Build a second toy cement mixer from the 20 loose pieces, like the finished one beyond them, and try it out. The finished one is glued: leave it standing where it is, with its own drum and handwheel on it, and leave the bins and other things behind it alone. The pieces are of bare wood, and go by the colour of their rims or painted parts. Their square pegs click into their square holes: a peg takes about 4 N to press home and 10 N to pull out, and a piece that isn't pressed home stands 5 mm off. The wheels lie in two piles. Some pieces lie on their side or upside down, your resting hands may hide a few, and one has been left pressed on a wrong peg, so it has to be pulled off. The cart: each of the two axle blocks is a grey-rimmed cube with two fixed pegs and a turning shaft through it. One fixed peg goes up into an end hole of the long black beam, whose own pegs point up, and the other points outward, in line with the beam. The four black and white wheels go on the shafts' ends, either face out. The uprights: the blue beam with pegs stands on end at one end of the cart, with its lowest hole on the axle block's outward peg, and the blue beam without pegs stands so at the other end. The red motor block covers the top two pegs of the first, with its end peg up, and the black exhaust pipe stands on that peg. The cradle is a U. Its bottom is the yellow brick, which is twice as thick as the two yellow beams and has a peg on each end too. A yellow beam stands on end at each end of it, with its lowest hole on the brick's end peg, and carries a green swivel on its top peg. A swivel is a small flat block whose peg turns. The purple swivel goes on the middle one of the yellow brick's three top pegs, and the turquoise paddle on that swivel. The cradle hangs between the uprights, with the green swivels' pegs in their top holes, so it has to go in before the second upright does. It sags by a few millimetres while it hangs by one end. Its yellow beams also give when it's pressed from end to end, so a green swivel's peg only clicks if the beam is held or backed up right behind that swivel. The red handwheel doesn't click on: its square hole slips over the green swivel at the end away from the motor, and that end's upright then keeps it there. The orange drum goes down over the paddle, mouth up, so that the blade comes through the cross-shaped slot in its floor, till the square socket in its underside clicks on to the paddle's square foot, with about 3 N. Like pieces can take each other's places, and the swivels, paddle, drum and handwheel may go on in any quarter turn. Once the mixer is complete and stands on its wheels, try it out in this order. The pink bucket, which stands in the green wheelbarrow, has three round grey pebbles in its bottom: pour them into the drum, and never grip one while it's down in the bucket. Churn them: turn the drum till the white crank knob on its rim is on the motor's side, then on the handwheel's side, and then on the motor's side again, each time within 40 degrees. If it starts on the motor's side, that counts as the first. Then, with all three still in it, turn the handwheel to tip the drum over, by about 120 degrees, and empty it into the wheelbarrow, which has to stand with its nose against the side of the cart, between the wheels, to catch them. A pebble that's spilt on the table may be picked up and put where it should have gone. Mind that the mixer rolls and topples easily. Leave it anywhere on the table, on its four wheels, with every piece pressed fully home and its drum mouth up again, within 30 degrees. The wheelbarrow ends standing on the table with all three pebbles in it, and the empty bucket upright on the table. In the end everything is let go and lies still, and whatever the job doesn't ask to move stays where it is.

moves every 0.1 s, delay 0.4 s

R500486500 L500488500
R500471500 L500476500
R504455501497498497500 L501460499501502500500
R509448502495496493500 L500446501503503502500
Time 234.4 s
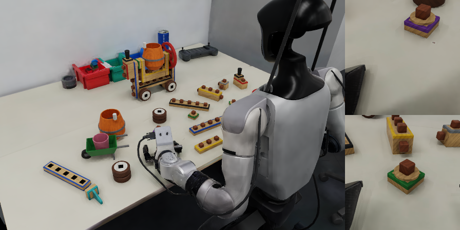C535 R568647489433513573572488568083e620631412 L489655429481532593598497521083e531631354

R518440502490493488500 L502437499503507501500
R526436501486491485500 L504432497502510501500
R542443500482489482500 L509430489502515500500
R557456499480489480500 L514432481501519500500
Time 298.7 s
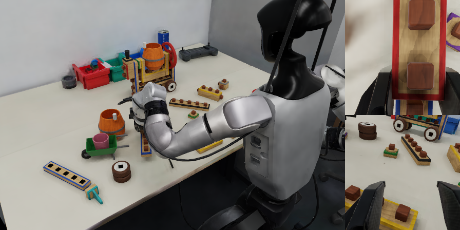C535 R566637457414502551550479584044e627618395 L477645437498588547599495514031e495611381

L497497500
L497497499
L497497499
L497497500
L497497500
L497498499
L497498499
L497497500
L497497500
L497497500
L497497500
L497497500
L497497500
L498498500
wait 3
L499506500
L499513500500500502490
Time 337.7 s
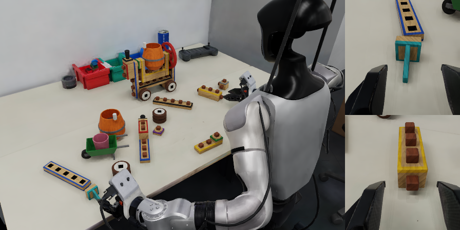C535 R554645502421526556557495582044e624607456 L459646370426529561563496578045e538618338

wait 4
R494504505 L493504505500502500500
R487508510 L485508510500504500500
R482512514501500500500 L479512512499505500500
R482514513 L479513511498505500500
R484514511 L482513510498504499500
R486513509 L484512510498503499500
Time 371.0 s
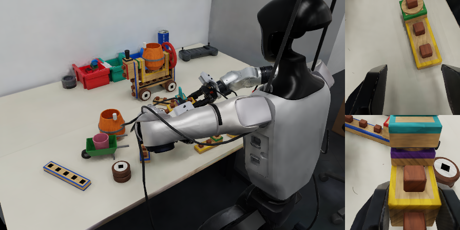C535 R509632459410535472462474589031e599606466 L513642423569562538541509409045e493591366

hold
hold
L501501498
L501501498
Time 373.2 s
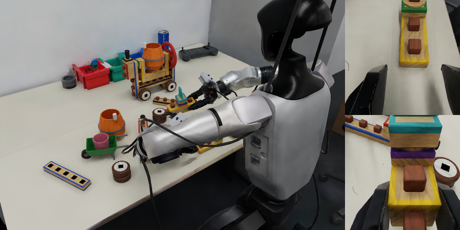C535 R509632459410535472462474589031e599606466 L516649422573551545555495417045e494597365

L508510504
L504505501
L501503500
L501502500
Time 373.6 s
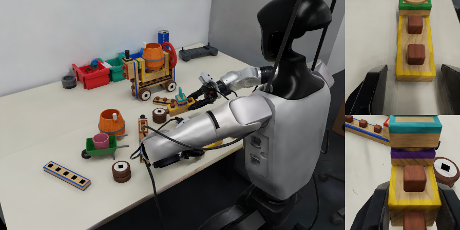C535 R509632459411535472462474589031e599606466 L520654425573551546555496417045e494601367

L501502500
L501502500
L501503500
L501502500
L501502500
L501502499
L501502499
L501502499
L501502499
L501502499
L501502499
L500502499499500500460
L500502499499500500460
L499502500499499500468
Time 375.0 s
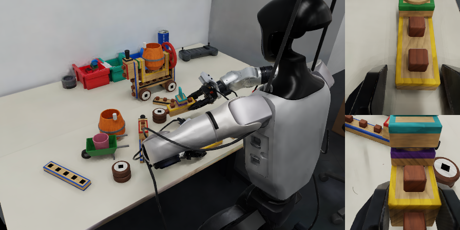C535 R509632459411535472462474589031e599606466 L521655426573551546555496417045e494603368

L499502501499499500470
L499502501499499500470
L499502501499499500470
L499502500
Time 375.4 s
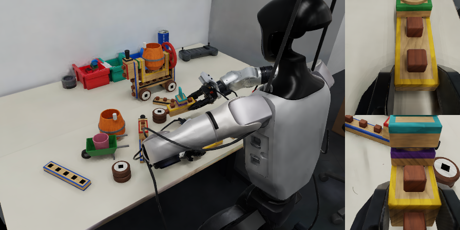C535 R509632459411535472462474589031e599606466 L522655425574551545554496416031e494602368

L499502501
L499502501
L499502500
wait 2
L499502500
L499502500
L499489501
L498477501500499499490
R503496500498499502490 L498462505504499492490
R506492500496499503490 L500450513511500484490
R512485500493497506490 L497439520517500476490
R516477500490496508490 L493432524520499472490
R521470498488494511490 L491428526521498469490
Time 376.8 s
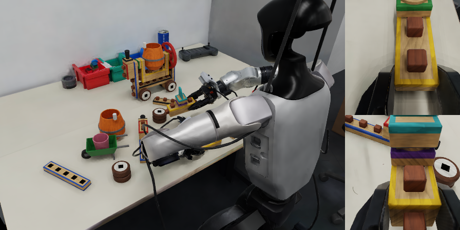C535 R510632459410535472462474589031e600606466 L521651425573551545555494417031e494600367

R523466498486494513490 L490426525522497469490
R525462498484493515490 L488426524522497469490
R526460498483493515490 L488425523522497469490
R527460499484493515490 L488428522522497470490
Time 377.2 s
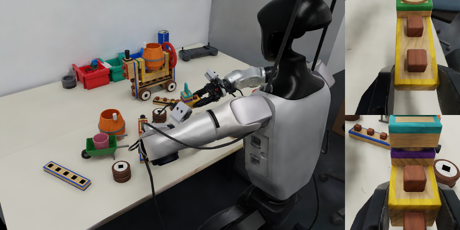C535 R515628460410528467461479590031e604606466 L520635430583524550553491416031e494600367

R528461500484493515490 L488431520520497471490e503517513
R525464499485494514490 L491443517517498476490e504518513
R523466500486495513490 L493451514515498480490
R520472500488495510490 L499471511510498489490
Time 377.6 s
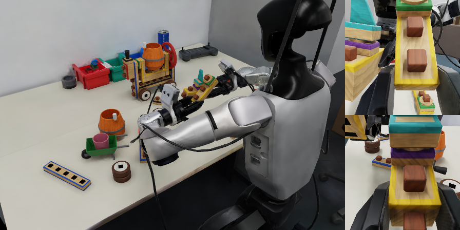C535 R525617460410505456456491589031e612605463 L518611439581476553553490415031e494604372

R518475501490496509490 L506486509507499495490
R511484501493497506490 L505494505505499499490
R506491501496499503490 L503495502504500500490
R502496501 L500495500503499501490
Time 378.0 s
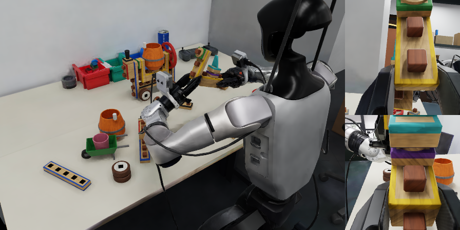C535 R532608459414487451451498587031e616605462 L517599444572451550552489415031e495609375

R501498501 L500494499
L500493499503500500490
L500493499503500500490
L499494499503500500490
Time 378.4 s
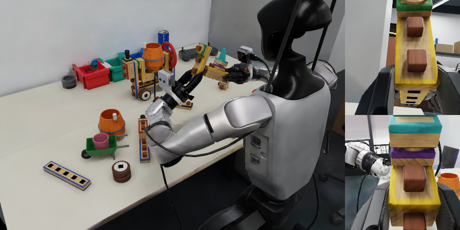C535 R536603460417478449448501585031e618604461 L518598446570448549552490415031e495610377

R501499502 L499494499503500501490
L499494499503499501490
L499494499503499501490
L499494499503499500490
L499494499503500500490
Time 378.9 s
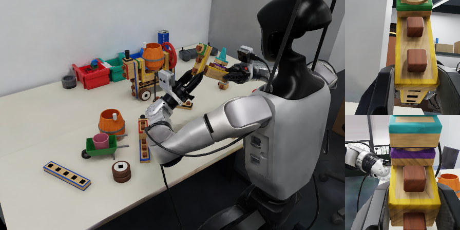C535 R536603460417478450448501585031e618604461 L518598446570448549552490415031e495610377

L499494499503500500490
L499494499503500500490
L499494499503500501490
L499494499503500501490
L499494499503499500490
L499494499503499500490
L499494499503499500490
L500494499503500501490
L499494499503500501490
L499494499503500500490
L499494499503499500490
L499494499503500500490
L499494499503500501490
L502491500
L504488501
L504488500
L502491499
L500493499
L500494499
L500494499
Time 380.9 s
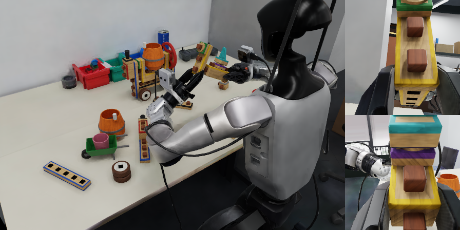C535 R536603460416478450448501586031e618604461 L519596447570448549552490415031e495610378

L500494499
L500493499
L500493499
L499494499
L499495499
L499495499
L499495499
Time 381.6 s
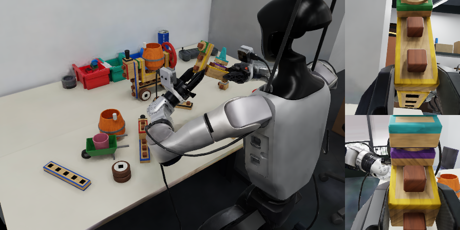C535 R536603460416478450448501586031e618604461 L520596447570448549551490415031e495610378

L499495499
L499495499
L499495499
L499495499
L499495499
L499497500
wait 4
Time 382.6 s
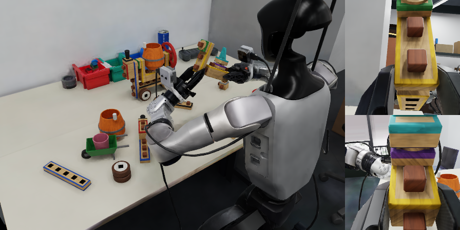C535 R536603460416478450448501586031e618604461 L519595447570447548552492415031e495610378

L503502502
L508504504501501501490
L509505505
L507506505
L506506504
L506505503
L505504502
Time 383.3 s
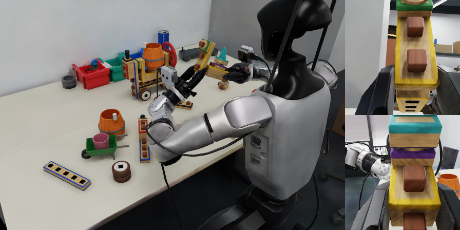C535 R536603460416478450448501586031e618604461 L521595448571447546551494414031e495610379

L504504501
L504504501
L504504501
L504504501
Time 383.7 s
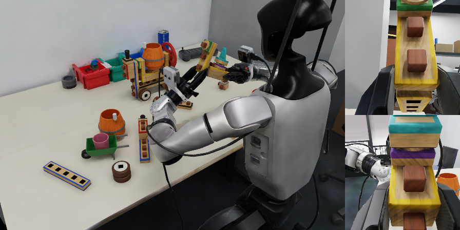C535 R536603460416478450449501586031e618604461 L522596448571447547552494415031e496611380

L504504501
L504504501
L504504501
L503504500497501500490
L502504499497502500490
L501504498496502500490
L500504498496502500490
L499503497497502500490
L498502497497502500490
L498502498
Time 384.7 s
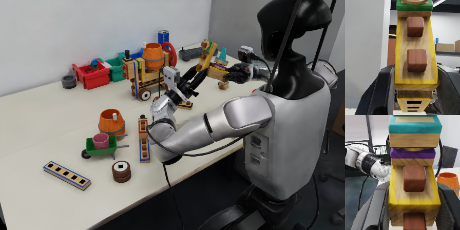C535 R536603460416478450449502586031e618604461 L522596449571448547552494415031e496611380

L498501499
L498501499
L498501499
L498501499
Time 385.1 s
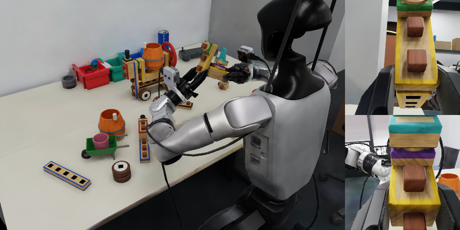C535 R536603460417478450448502585031e618604461 L522596448572449547551492414031e495610379

L498501500
L498501500
L498501500
L499502500
L499502500
L499502500
L499502500
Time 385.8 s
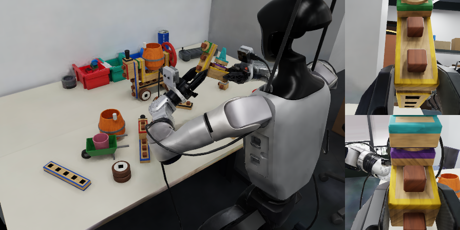C535 R536603460416478450448501586031e618604461 L521596448572449547550492414031e495610379

L499502500
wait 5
L501499500501499499490
L501497500503499498490
L502497500503499499490
L502496501
L501497501
L501498501
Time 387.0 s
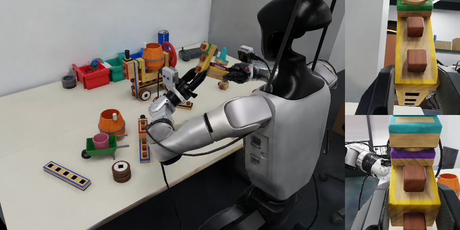C535 R536603460416478450448501586031e618604461 L521597448572449548551491414031e495610379

L501499501
L501499500
L502499499
L502498498
L503497498
